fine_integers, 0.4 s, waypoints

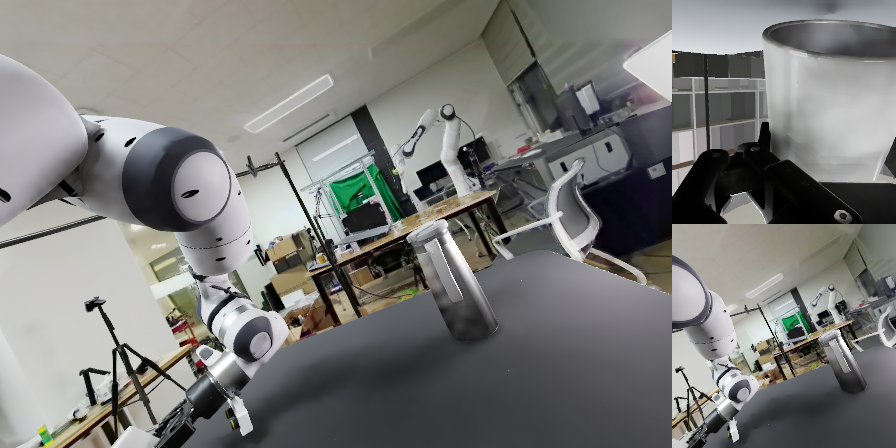R 361 301 96, -79 58 -21, -60 -80 1, 77. Camera 87 -345 328, 94 34 0, 31 -84 -44
36139,30099,9622,-20674,6909,16783,7734

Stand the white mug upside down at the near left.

36327,30167,7422,-20791,6614,16886,3737
